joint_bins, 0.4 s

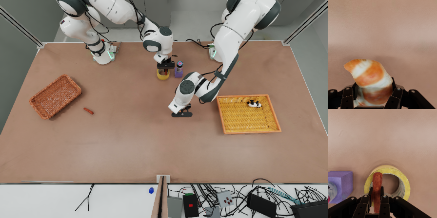R joints 40 27 32 -119 -22 140 85, 181 32 69, 0 0 -100, 3 -100 0, 18. L joints -26 36 -14 -99 10 134 -44, 526 120 73, -2 -2 -100, 1 -100 2, 60. Camera 822 25 938, -33 -1 -94, 0 100 -1

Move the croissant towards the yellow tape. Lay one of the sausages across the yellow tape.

128 128 128 128 128 128 128 25 110 152 129 165 130 114 116 171
